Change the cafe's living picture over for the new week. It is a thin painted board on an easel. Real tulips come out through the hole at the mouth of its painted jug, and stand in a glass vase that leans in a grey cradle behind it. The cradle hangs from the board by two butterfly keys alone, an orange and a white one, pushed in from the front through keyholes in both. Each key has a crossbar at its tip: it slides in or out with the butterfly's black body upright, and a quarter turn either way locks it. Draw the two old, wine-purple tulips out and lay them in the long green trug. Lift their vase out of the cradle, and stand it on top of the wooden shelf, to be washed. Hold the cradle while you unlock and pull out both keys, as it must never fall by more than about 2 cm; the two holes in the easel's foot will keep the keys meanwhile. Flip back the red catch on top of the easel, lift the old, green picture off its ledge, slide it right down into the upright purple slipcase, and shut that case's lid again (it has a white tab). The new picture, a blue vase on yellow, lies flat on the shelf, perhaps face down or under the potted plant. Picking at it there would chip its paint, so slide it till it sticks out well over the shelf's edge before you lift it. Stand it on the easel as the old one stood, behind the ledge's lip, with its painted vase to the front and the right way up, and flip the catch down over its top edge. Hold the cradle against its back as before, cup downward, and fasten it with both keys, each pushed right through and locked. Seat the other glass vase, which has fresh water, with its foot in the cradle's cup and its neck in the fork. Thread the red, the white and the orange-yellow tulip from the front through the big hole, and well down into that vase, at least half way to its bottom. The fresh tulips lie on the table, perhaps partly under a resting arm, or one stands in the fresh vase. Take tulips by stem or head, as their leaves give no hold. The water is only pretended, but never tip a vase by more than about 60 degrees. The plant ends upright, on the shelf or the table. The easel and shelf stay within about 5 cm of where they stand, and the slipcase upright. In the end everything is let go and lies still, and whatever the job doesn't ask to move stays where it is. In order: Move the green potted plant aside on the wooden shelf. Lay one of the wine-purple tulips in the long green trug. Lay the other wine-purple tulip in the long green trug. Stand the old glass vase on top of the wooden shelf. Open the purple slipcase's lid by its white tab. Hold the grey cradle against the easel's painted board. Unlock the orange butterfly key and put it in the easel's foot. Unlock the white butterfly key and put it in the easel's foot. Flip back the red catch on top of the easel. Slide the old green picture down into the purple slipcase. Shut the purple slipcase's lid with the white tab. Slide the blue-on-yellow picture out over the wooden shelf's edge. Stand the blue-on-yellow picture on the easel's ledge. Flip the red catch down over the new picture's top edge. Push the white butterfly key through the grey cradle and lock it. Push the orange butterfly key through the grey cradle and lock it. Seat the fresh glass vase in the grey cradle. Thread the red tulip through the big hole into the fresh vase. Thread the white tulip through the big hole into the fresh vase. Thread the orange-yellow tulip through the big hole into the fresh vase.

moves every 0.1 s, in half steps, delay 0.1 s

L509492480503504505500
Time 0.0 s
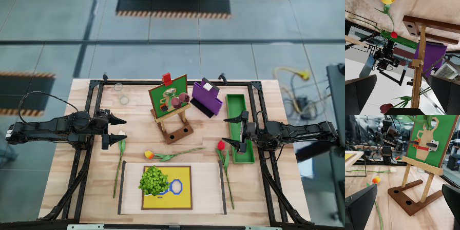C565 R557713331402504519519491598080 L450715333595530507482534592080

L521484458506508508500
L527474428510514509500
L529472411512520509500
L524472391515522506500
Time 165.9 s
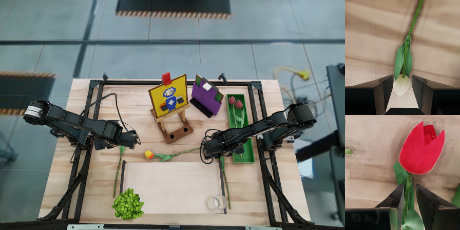C565 R560757314500600499599500516009 L436746327497599516403501478027

hold
hold
hold
hold
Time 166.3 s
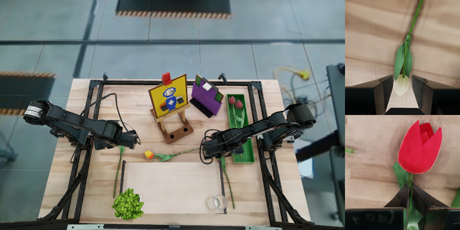C565 R559757314500600499599500516003 L436746327497599516403501478027

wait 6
R500474500
R500446500
R499432502501500504497
R499434504498498506497
R492432508496494522497
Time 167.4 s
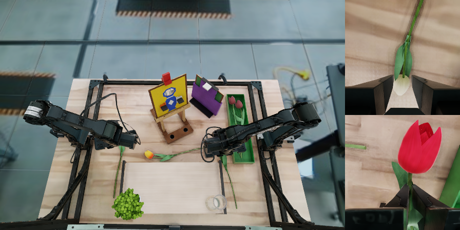C565 R559747313499600499599501516003 L436746327497599516403501478027

R488430513493490535497
R481418516496478555497
R475404518501470566497
R475402516512462567497
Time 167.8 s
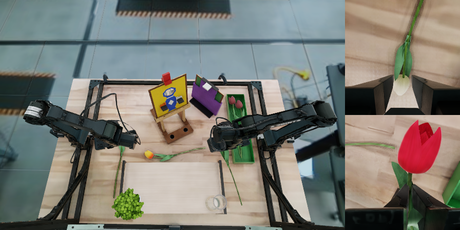C565 R556732316471596494592529526003 L436746327497599516403501478027

R478404515521460563497
R479410509530458559497
R478410507535458557497
R481412503542460554497
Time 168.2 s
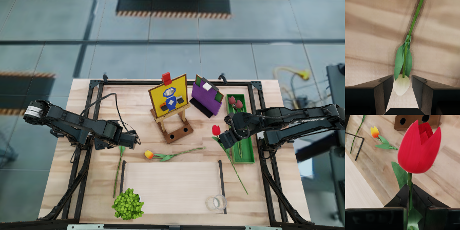C565 R551713318435576492560558555003 L436746327497599516403501478027

R483412504547464551497
R482410499549466550497
R482408499553470549497
R484406500557474550497
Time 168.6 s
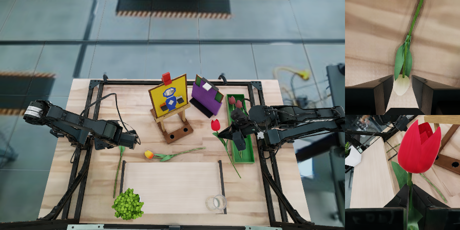C565 R547695318414551491521550584003 L436746327497599516403501478027

R486404496558476548497
R486404496560482547497
R487400495562486547497
R489396495562490549497
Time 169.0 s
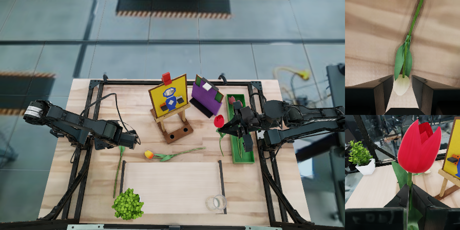C565 R543676317403523491494514599003 L436746327497599516403501478027

R491396496562494547497
R490394497562500549497
R490394499562504549497
R489394501558510548497
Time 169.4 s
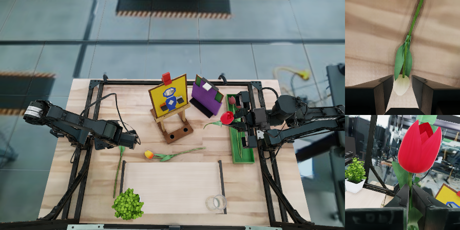C565 R541655316401493490493469595003 L436746327497599516403501478027

R491396504556514548497
R491420502542512538497
R493442504528510528497
R483470502514506516497
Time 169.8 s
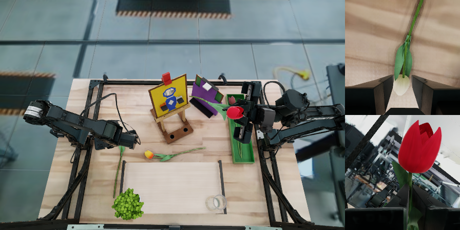C565 R538637316406467490513439578003 L436746327497599516403501478027

R475488502510504509497
R453508496505502503497
R441518495
R444520494
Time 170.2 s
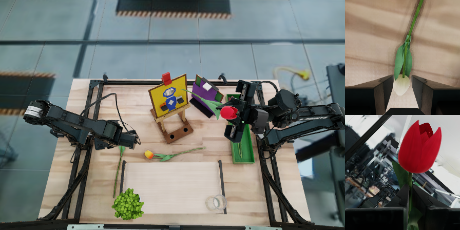C565 R532636316408462489518435574003 L436746327497599516403501478027

R452518496
R474510497
R492502500
hold
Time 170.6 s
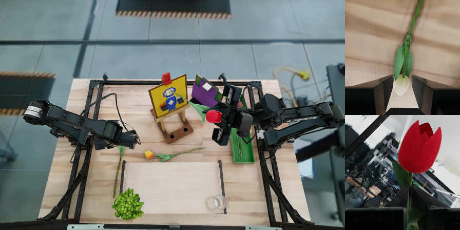C565 R524639315408462490518435574003 L436746327497599516403501478027

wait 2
R496512514498500499497
R492522529496498501497
R487530536492496498497
R484524537490496497497
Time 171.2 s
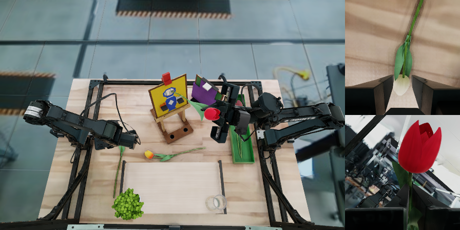C565 R523642319408462490518437575003 L436746327497599516403501478027

R479520542489498495497
R478518544489500495497
R476520545487500493497
R475518547485500494497
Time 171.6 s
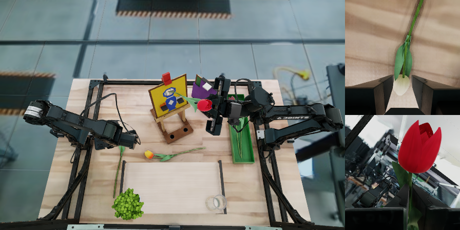C565 R519646328407464492516442580003 L436746327497599516403501478027

R475524547485500494497
R475532549487500493497
R473544549489500493497
R471552546489500493497
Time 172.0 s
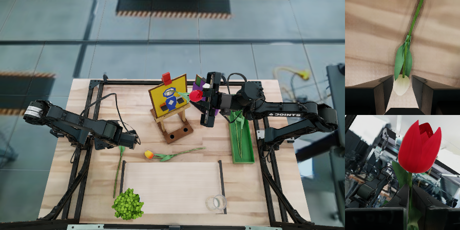C565 R514652337405468496513450585003 L436746327497599516403501478027

R468554543492500492497
R466552543492500492497
R464552544492502492497
R464552544492502492497
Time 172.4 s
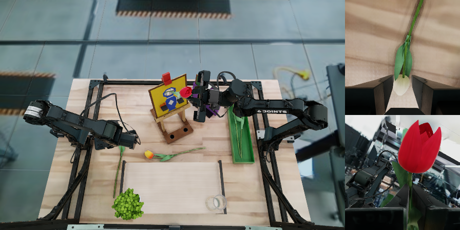C565 R507663346404474498511455588003 L436746327497599516403501478027

R468544537494502492497
R474534530496502493497
R486518515
R497506505
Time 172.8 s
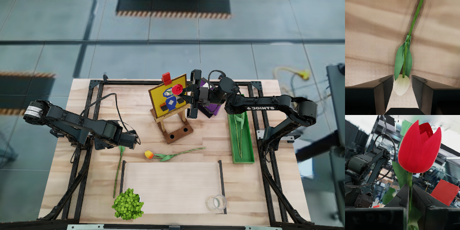C565 R501671353402479501510458590003 L436746327497599516403501478027

hold
hold
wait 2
R501498504500498500517 L499520502
R501496513500500500517 L501538504
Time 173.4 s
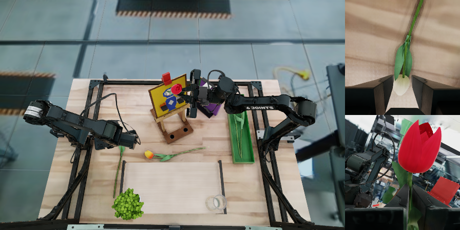C565 R501671354402479501510458590004 L436746327496599516403500478027

R526502511500500500513 L500546506
R553512503 L502546509
R578524495 L500540508
R591526491 L500534506
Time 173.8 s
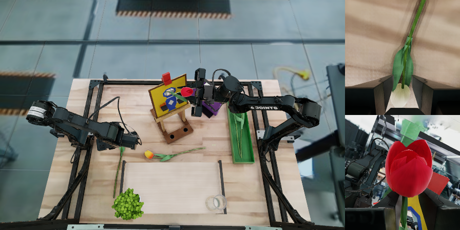C565 R508672355402479501510458590018 L436755329497599516403500477027

R599534478 L501518502499500498485
R604540467 L500506500498500499485
R599542460498500499540 L500500500500500500479
R594538462500500500540 L500500500500500500487
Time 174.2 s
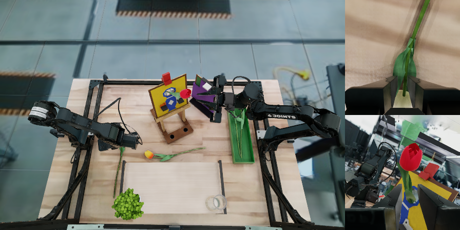C565 R528678350402479501510458590025 L436758329497599516403501477009

R570530471501500498538
R548522481501500498519
R523510490500500500508
R509504498
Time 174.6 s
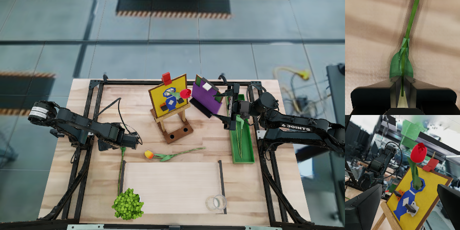C565 R541683345402479501510458590068 L436758329497599516403501477004

hold
hold
hold
hold
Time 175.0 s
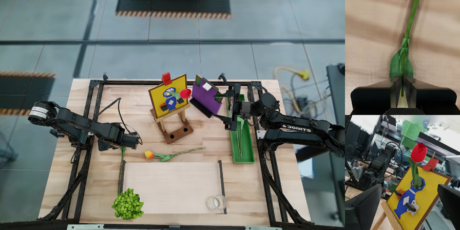C565 R542683345402479501510458590069 L436758329497599516403501477004

L501474496
L501446490
L503438488
L501446490501504498497
L510452492503514495497
